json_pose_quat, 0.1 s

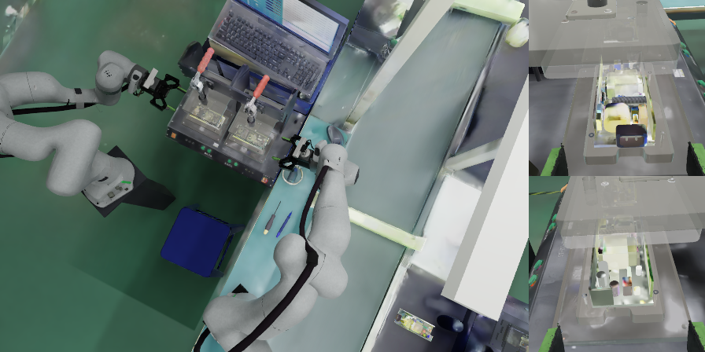R 552 -16 60, -31 88 -37, 94 33 -1, 85. L 403 411 62, 31 -91 -27, -95 -32 0, 85. Camera 274 -223 1441, 11 12 -99, 71 -70 0
{"right": {"position": [0.552, -0.016, 0.060], "rotation": [0.460, -0.481, -0.673, -0.324], "gripper": 0.085}, "left": {"position": [0.403, 0.411, 0.062], "rotation": [0.352, 0.648, -0.467, 0.489], "gripper": 0.085}}

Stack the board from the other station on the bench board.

{"right": {"position": [0.547, 0.014, 0.050], "rotation": [0.459, -0.481, -0.674, -0.323]}, "left": {"position": [0.414, 0.381, 0.049], "rotation": [0.348, 0.650, -0.465, 0.491]}}
